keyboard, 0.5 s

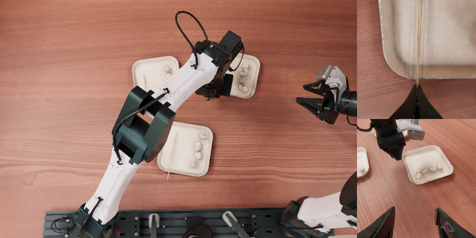R 310 730 302, -70 57 44, 55 3 83, 44. L 94 863 362, 14 99 3, 97 -13 -23, 1. Camera 894, -2 95 31, 100 2 0

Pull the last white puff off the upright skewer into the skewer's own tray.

R> d1 L> x1
